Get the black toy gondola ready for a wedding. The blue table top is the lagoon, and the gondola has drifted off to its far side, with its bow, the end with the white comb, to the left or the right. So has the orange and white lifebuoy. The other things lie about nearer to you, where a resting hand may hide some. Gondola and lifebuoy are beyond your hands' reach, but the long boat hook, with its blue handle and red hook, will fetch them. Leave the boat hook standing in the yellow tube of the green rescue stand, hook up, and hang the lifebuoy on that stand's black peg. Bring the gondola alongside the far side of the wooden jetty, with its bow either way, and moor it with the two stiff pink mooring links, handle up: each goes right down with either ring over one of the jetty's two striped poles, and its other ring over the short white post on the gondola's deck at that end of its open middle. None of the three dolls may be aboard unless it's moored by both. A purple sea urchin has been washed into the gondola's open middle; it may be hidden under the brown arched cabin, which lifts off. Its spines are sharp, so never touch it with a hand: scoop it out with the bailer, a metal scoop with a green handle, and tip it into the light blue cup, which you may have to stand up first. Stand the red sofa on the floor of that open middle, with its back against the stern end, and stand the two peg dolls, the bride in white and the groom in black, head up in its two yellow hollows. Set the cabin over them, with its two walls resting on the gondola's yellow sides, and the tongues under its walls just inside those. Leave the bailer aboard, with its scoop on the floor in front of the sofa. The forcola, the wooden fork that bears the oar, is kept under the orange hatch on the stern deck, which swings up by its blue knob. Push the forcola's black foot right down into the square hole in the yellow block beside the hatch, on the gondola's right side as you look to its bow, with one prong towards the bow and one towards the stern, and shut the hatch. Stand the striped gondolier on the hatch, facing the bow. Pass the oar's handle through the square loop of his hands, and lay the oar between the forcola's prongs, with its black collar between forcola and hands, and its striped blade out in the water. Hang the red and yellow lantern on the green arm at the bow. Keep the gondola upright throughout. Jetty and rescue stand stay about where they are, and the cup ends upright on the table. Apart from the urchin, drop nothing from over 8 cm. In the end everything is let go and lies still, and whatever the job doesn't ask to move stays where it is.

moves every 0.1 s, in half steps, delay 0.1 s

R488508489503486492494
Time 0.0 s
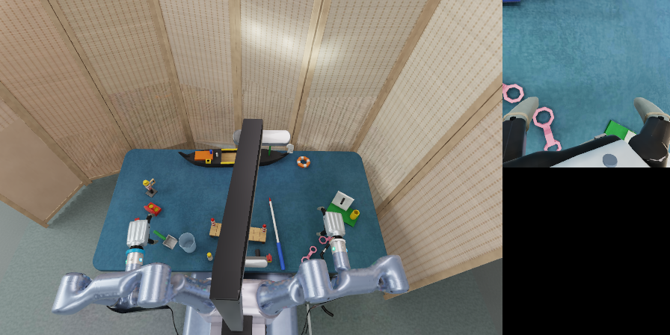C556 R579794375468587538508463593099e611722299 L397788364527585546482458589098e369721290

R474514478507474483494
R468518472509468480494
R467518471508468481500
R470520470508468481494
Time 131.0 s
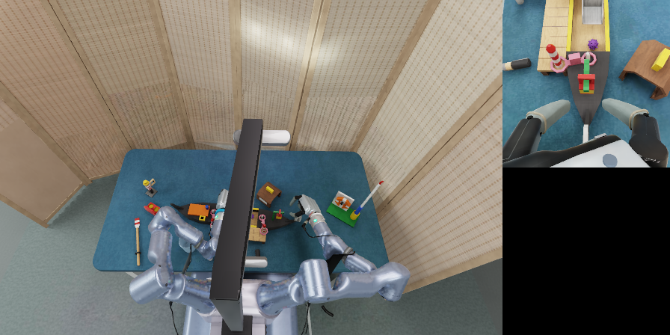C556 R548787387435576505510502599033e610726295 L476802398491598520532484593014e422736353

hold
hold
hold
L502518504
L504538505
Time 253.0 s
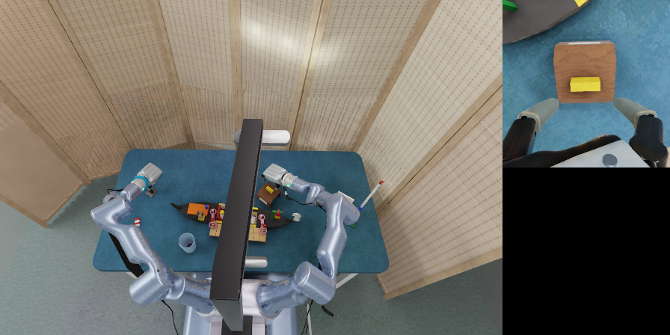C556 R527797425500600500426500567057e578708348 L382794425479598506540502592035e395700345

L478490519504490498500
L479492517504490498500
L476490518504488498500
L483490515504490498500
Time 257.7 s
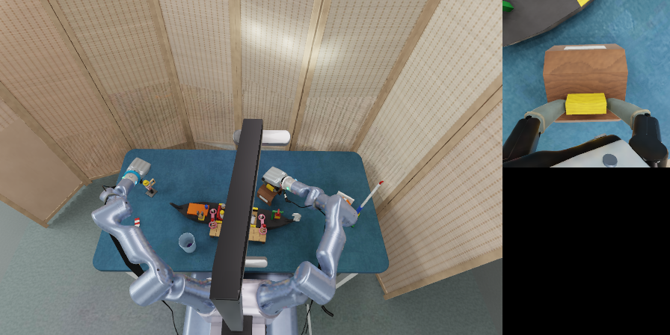C556 R527801424500600500426500567039e578712348 L371791430480598505524500597035e394703345

hold
hold
R499496502
R499496502
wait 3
R475484488500490500490
R452472475500482500490
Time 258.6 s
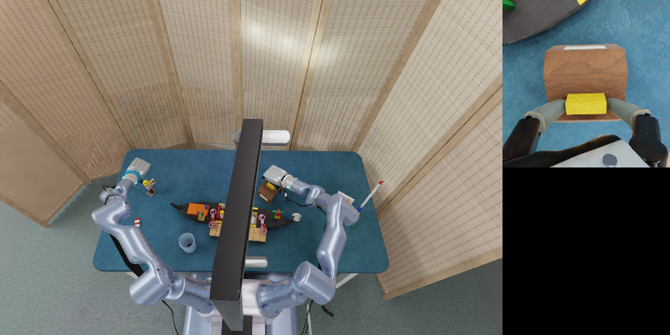C556 R527799424500600500426500567039e578710348 L371791430480598505524500597035e394703345

R444466472500480500490
R447468472500482500490
R448468470500482500490
R447470472500482500490
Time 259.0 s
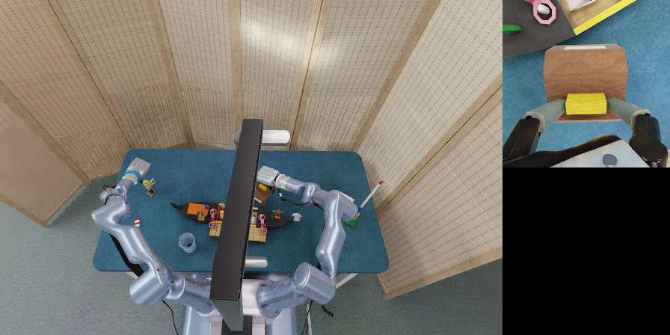C556 R516793418500600500418500557039e575704349 L371791430480598505524500597036e394703345

R447472472501480498490
R442474468500480500490
R446478469500482500490
R446484469500480500490
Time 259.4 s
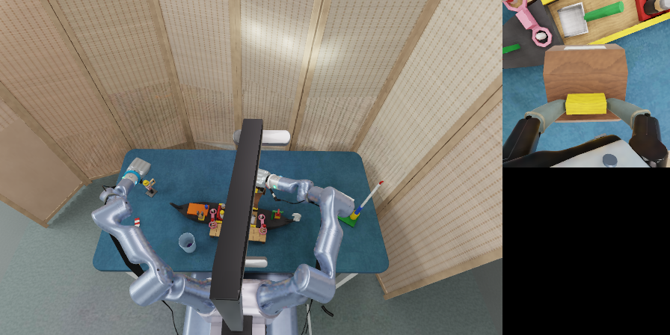C556 R504787412500600500411500545039e571699350 L371791430480598505524500597036e394703345

R443486467500478500490
R442488468502480501490
R440494467500480500490
R441500465498480499490
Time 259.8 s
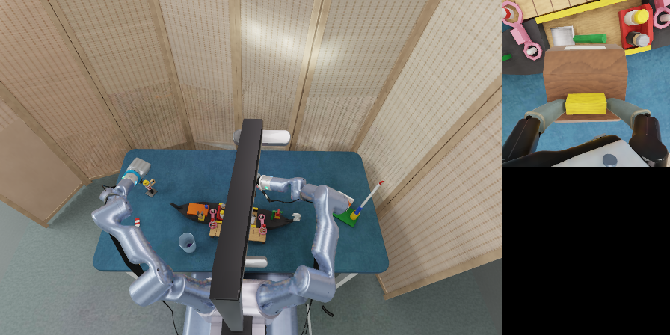C556 R493784406500600500406500533039e565696351 L371791430480598505524500597036e394703345

R443500467500480500490
R466504479500488500490
R472504484500490500490
R474504485500490500490
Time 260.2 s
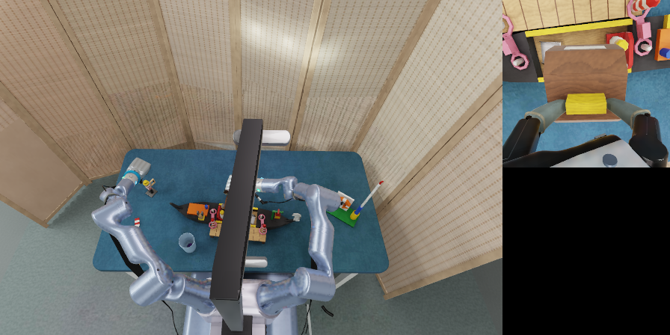C556 R484784401500600500403500523039e560696353 L371791430480598505524500597036e394703345

R469502482500490500490
R477502484498492499490
R482502488498494499490
R486504493501494498490
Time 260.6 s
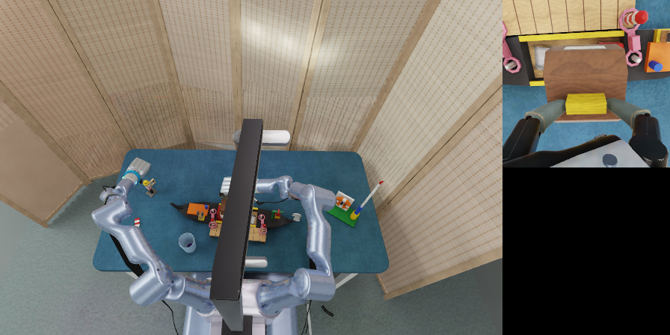C556 R479784398500600500401500517039e556696353 L371791430480598505524500597036e394703345

R487504491
R488502492500496500490
R487502491499496502490
R487502491499494502490
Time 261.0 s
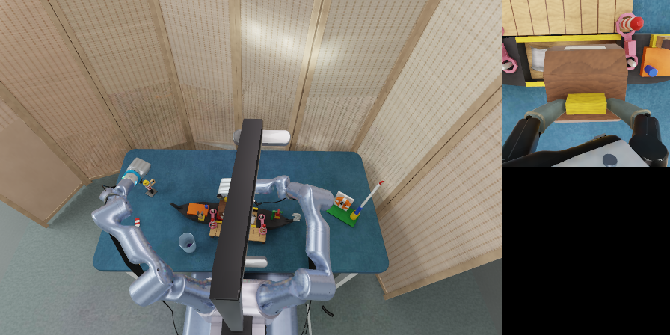C556 R477784397500600501401500514039e554697354 L371791430480598505524500597036e394703345

R492502494
R497502498
hold
hold
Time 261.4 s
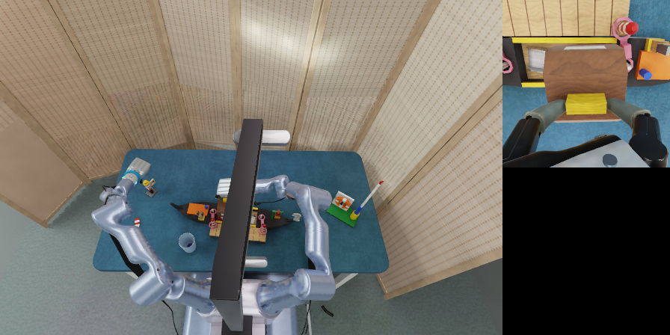C556 R475784396500600500401500512039e554698354 L371791430480598505524500597036e394703345

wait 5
R499522497506502499490
R499546494511502498490
R501558488507502497490
R499552490506502499490
R497530493
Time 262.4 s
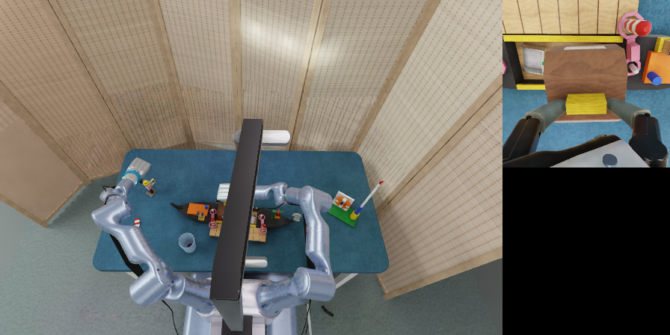C556 R475793396502600508401501511039e556703355 L371791430480598505524500597036e394703345

R499520494
R500518500
R502522501
R500522500
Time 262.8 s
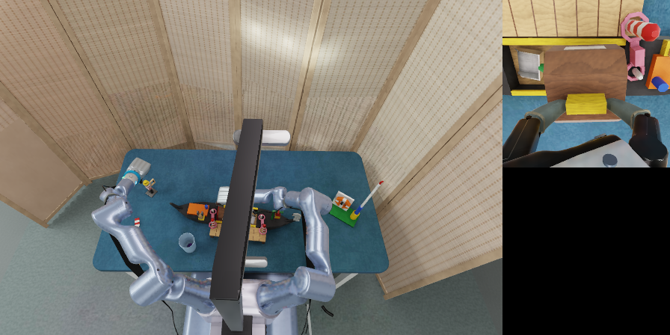C556 R475797395502600509401500512039e557707355 L371791430480598505524500597036e394703345

R498512496
R497506493
R496500492
R496500492
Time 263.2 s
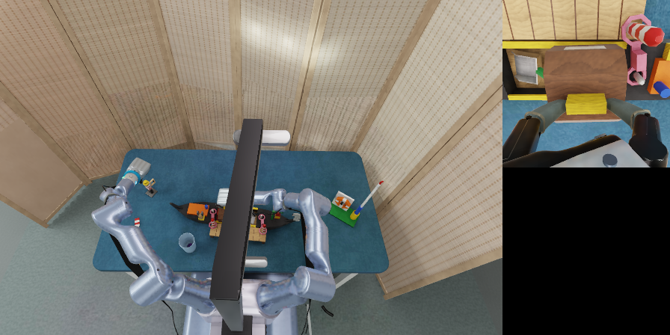C556 R475800394502600509401500512039e556710355 L371791430480598505524500597036e394703345

R497502498496500502490
R496504502492500502490
R492504504492498502490
R492504504492498502490
